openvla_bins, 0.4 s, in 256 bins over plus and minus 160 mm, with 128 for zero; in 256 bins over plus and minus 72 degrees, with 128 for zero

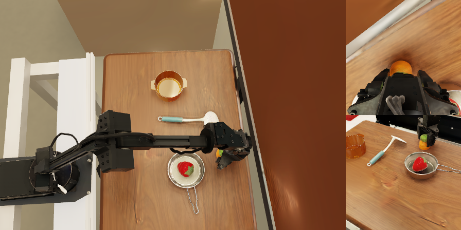R 135 102 800, -2 31 95, -46 84 -28, 45. Camera 829, 0 -30 -95

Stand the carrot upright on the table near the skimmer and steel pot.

128 128 128 128 128 128 209
